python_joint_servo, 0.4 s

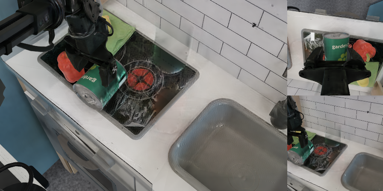R joints 25 0 28 -7 65 21, 246 86 83, 1 -10 -99, -8 99 -11, 51. Camera 23 -205 578, 41 33 -85, 63 -78 0
arm.servo_j([0.430, 0.000, 0.490, -0.116, 1.132, 0.365])
arm.gripper.move(0.051)

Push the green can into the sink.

arm.servo_j([0.446, 0.011, 0.479, -0.123, 1.137, 0.374])
